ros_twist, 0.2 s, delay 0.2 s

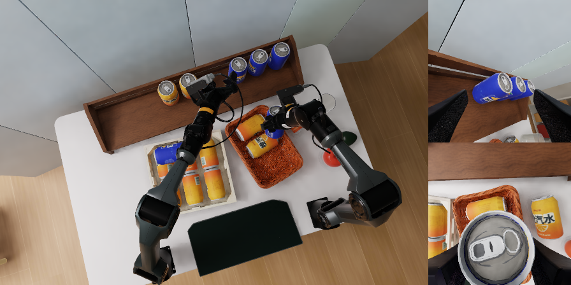R 341 -220 180, 19 18 -97, 6 -98 -17, 66. L 517 -83 224, 72 -58 -39, -14 -67 73, 92. Camera 187 45 1152, 14 -4 -99, -28 -96 0

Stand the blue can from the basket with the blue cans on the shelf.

right_twist: {linear: {x: 0.210, y: -0.148, z: -0.022}, angular: {x: -0.22, y: -0.65, z: -0.08}}
right_gripper: {position: 0.025}
left_twist: {linear: {x: -0.097, y: 0.199, z: 0.021}, angular: {x: -0.25, y: 1.01, z: 0.68}}
left_gripper: {position: 0.092}
